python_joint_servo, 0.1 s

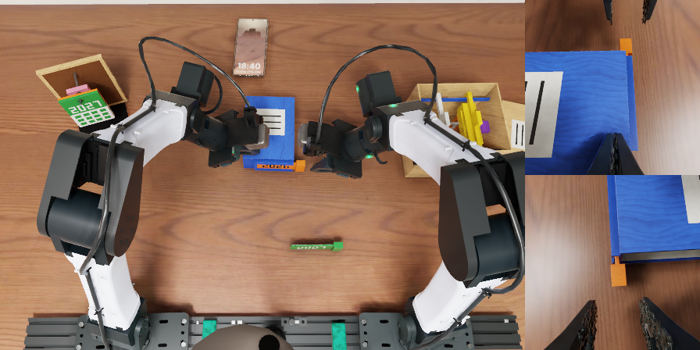R joints 12 105 62 -35 -35 -73, 325 -86 63, 3 58 -81, 100 -4 1, 30. L joints -17 113 69 -32 44 72, 344 39 74, -3 -71 -70, -100 5 -2, 0. Camera 3 20 883, 34 0 -94, 0 -100 0
right.servo_j([0.205, 1.840, 1.078, -0.615, -0.613, -1.278])
right.gripper.move(0.030)
left.servo_j([-0.294, 1.974, 1.203, -0.550, 0.769, 1.265])
left.gripper.move(0.000)

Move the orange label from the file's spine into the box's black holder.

right.servo_j([0.230, 1.872, 1.107, -0.595, -0.603, -1.256])
left.servo_j([-0.296, 2.016, 1.185, -0.567, 0.711, 1.251])
